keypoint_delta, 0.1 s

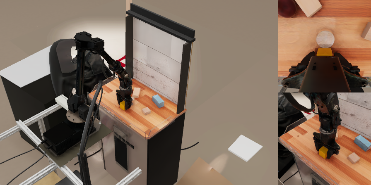R -68 953 1086, 0 100 0, 70 0 -71, 40. Camera 975, 0 63 78, 100 0 0

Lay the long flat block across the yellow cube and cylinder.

R501497500496499504503499498
